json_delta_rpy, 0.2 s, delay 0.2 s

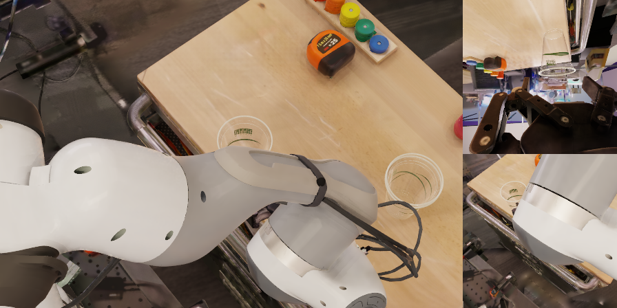R 421 -30 144, 28 78 -56, -93 35 3, 87. Camera 73 -373 1231, 26 34 -90, 80 -61 0

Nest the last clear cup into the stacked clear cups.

{"arm": {"position": {"x": -3.7, "y": 4.8, "z": 0.7}, "rotation": {"roll": 0.3, "pitch": -0.1, "yaw": 0.6}}}
